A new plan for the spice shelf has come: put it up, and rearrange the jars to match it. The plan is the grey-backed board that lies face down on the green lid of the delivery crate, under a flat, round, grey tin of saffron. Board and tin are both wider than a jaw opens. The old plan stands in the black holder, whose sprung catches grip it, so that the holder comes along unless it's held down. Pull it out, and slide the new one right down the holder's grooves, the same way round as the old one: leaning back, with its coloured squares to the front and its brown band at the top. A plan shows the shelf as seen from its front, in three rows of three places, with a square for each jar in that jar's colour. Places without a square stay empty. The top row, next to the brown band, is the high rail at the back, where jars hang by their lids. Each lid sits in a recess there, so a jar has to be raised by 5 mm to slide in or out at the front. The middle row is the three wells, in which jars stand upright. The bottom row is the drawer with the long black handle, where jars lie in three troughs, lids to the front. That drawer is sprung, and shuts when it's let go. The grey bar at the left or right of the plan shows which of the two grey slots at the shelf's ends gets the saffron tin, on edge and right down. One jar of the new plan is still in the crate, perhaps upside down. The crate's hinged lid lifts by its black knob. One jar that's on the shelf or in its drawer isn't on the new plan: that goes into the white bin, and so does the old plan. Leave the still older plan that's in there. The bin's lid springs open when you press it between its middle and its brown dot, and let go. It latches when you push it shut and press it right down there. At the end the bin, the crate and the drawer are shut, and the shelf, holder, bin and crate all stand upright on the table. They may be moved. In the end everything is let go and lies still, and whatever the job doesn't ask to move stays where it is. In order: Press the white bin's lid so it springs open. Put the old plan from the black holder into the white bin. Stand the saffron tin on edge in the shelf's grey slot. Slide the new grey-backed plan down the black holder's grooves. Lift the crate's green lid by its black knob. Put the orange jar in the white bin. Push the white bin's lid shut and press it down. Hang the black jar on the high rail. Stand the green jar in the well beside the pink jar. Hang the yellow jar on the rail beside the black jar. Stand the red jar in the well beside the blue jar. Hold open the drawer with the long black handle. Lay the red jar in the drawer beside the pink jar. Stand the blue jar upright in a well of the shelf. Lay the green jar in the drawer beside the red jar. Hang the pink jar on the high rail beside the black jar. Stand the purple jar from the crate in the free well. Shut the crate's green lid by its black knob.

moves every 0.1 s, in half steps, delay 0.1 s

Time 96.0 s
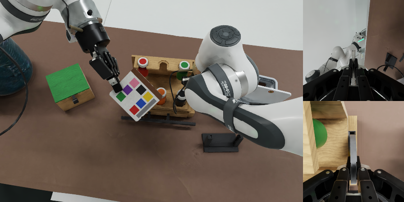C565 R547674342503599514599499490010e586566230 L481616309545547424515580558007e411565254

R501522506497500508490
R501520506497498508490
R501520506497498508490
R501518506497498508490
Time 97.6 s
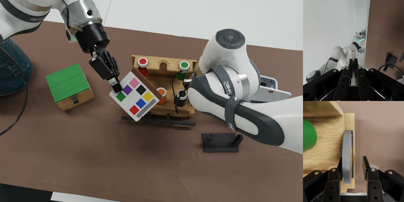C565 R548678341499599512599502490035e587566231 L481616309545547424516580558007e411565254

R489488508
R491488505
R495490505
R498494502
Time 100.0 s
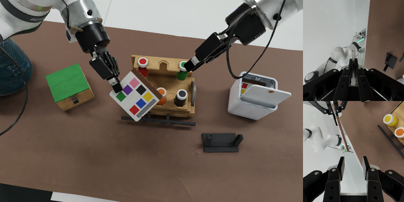C565 R523600316428563469543574552035e596560222 L481616309545547424516580558007e411565254

R394566494500474548500
R397582487497480537500
R415574479496490519500
R428558471497498506500
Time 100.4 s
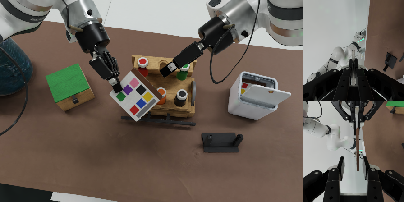C565 R507605314420542458512581557035e594564229 L481616309545547424515580558007e411565254

R439544468
R447538465499504496500
R468532472499506494500
R485526480499506494500
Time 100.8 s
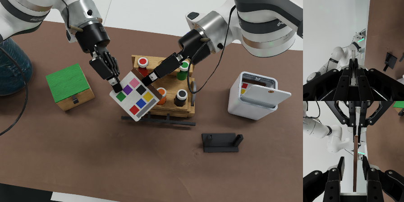C565 R496610311419539456508582557035e592565231 L481616309545547424515580558007e411565254

R500520486497506494500
R507516489497506494500
R507516489497506494500
R507516489497506494500
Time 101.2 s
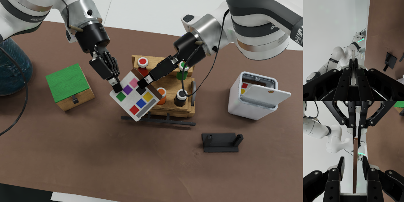C565 R495611310419539456508581557035e591565231 L481616309545547424515580558007e411565254

R507516489497506496500
R507512489497504496500
R505508493
R504502497
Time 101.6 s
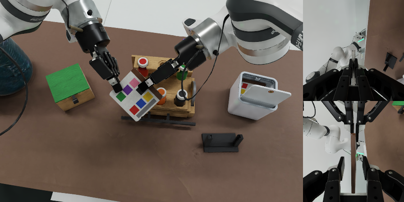C565 R495613309419540457511582557035e591564229 L481616309545547424515580558007e411565254

hold
hold
R496500503
R494500503
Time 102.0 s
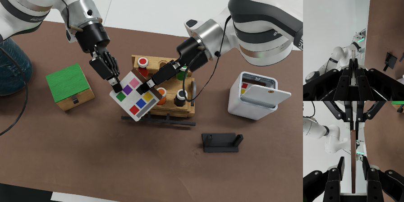C565 R496613309419541458511582556035e592564228 L481616309545547424515580558007e411565254

R494500503
R496500503
R499500504
R499500504
R499500504
R499500504
R499500504
R499500504
R499500504
R499500504
R499500504
R499500504500500500464
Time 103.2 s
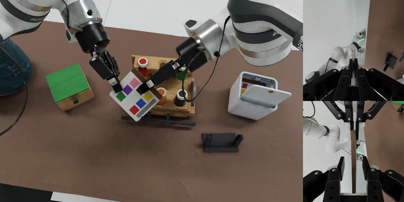C565 R496613309419541457512582556035e592564228 L481616309545547424515580558007e411565254

R499500504500500500464
R498500502500500500465
R498500500500500500480
R498500500500500500492
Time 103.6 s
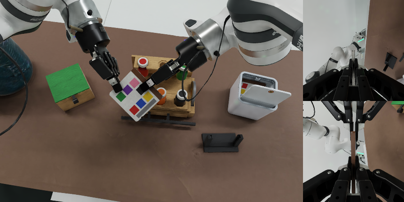C565 R496613309419541458512582556007e591564228 L481616309545547424515580558007e411565254

R500500500500500500493
R500500500500500500493
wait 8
L500500500500500500538
L500500500500500500538
L500500500500500500537
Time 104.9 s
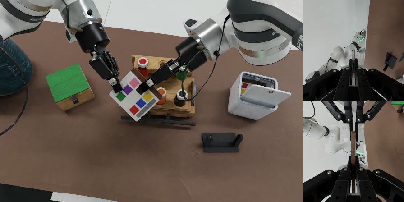C565 R495613309419541458512582556007e591564228 L481616309545547424515580558013e411565254

L500500500500500500525
L500502500500498500513
hold
hold
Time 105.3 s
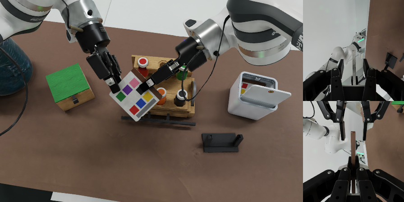C565 R495613309419541457512582556007e591564228 L481616309544547424516580558045e411565254

hold
hold
hold
hold
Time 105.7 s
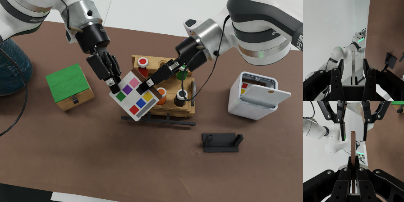C565 R495613309419541458512582556007e591564228 L481616309545547424515580558045e411565254

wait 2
L487484524
L474470546
L450476565512508498500
L433486577522516499500
R528514494511498494493 L422532567542530500500
R553528489524494487493 L418572553559542502500
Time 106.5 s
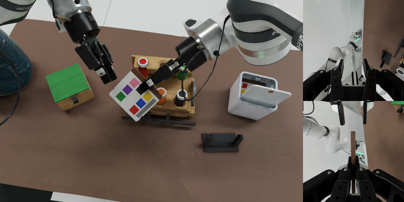C565 R495613309419541458512582556007e592564228 L474613316545553428517574565045e410565254

R594550480541490476493 L420596537569548503500
R629566469554488469493 L424600524573548503500
R652572456562486466493 L424600508573550505500
R662574446564486463493 L419598495574552509500
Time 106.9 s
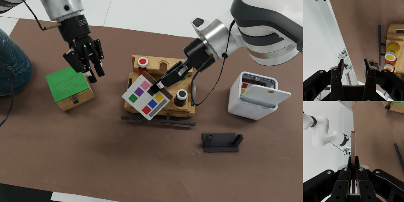C565 R505620311425555463516570570007e593562224 L461628325530577443533547582045e409563251

R667578438564484461493 L416598489572556513500
R667580436561482460493 L414600487569558515500
R667582436559478458493 L416600487565560520500
R667584436557476456493 L416600491564562524500
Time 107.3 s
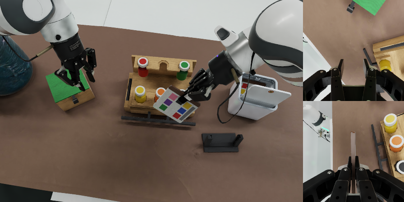C565 R526630308439576478521542588007e596556208 L449643327513595471555518582045e405557234

R667584438555474455493 L416600493562562528500
R668582440554472453493 L419596497560564530500
R668580440552470451493 L427586495554560529500
R668578440550470449493 L433574497550554528500
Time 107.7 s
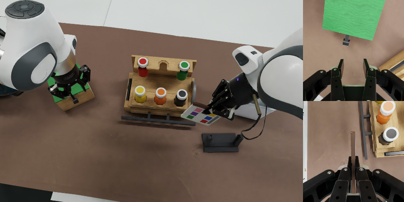C565 R547641304458591495516512598007e598554193 L436660329495600502577502564045e401555220

R651576440544472454493 L455542496535536520500
R635576440539476459493 L473514497520520512500
R599572443528482470493 L486492502509510507500
R568570447517486478493 L491482511505506507500
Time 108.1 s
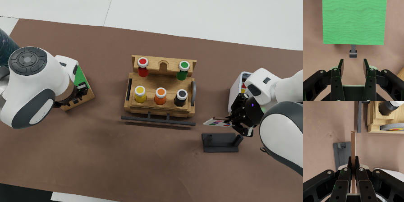C565 R565652300476596512507490599007e600554180 L430669327489597520587499550045e398555213

R545548456510488485493 L492482515505504505500
R534528467506490487493 L492484513503502506500
R527512476505490489493 L494488513
R525504479505492489493 L497490510
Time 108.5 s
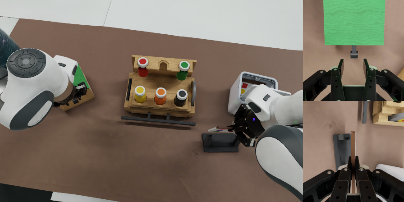C565 R569659297479597515504486599007e600555176 L429668327488597522588500548045e398555212

R523502479505492489493 L499492508
R523502479505492489493 L501496504
R522502481505494491493
R518500486503496494493
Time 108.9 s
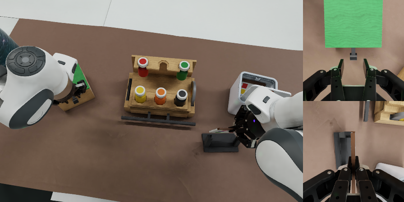C565 R570659296481597515501485599007e600555175 L429667328488597523588500548045e399555212

R513500490
R506500497 L500504500
L502504500
R499502504 L502504502
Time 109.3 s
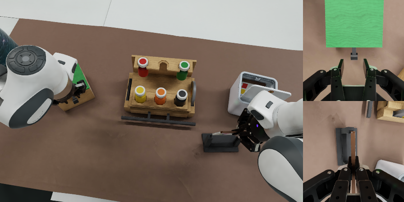C565 R572659294483597517500483599007e600556171 L429667328487597522588500548045e399555212

R499502504 L502504502
R499502504 L502504502
R499502504 L502504502
R499502504 L502504502
R499502504 L502504502
R499502504
R499502504
R499502504
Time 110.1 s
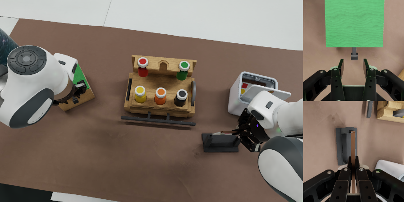C565 R572659294483597517500483599007e600556171 L429667328487597522588501548045e399555212

R499502504
R499502504
R499500504
R499498504
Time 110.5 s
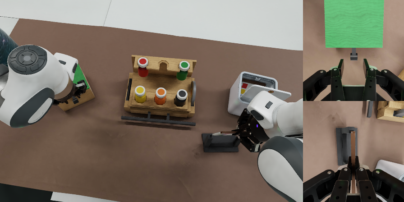C565 R573660294483597516500483599007e600556172 L429667328487597522588501548045e399555213

R499498504
R499498504
hold
hold
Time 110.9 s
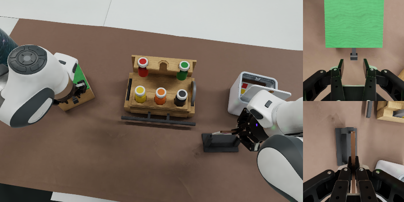C565 R572660294483597516500483599007e600556172 L429667328487597522588501548045e399555213

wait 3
R501502496
R501504492496500503493
R501506490
R500508486494502503493
R498508488494502503493
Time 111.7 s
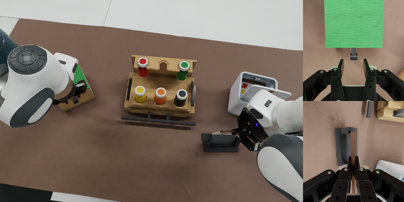C565 R572660294483597516500484599007e600556173 L429667328487597522588501548045e399555213

R499506490
R499504492
R497502492
R497500492
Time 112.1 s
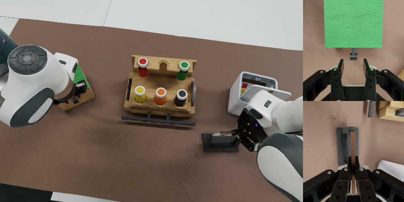C565 R573661294483597514500485599007e600555173 L429667328487597522588501548045e399555213

R497500494
R495500495
R496498497
R494498497
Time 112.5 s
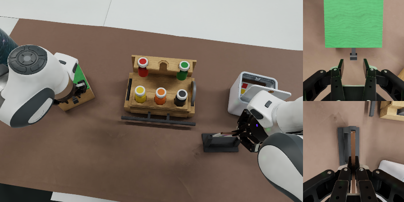C565 R573661293483598514500486599007e600555173 L429667328487597522588501548045e399555213

R494498497
R494498499
R494498499
R494498499
R494498499
R496498499
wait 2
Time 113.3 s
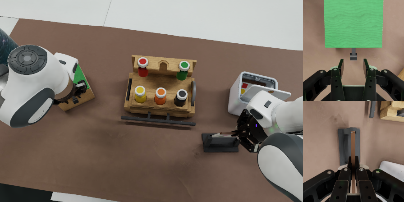C565 R572661293482597513501487599007e600555173 L429667328487597522588501548045e399555213

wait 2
R500504500
R500508500
R500512500
R500518500
R501520496
R501522494
R503522492
R503520490
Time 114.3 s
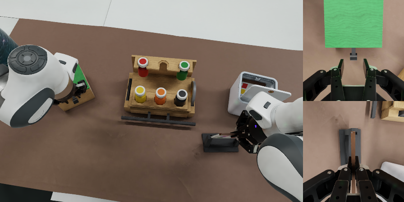C565 R572662292482597513501487599007e600555173 L429667328487597522588501548045e399555213

R503520490
R503520490
R503518492
R503516492
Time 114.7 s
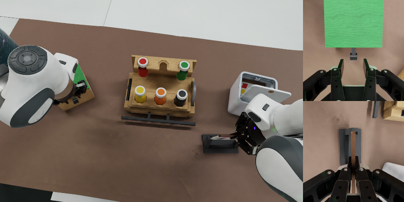C565 R572663291482598512501488599007e600555173 L429667328487597522588501548045e399555213

R504514497496498499493
R504514501488498500493
R503514506480498499493
R504514512474498499493
R503514520471498498493
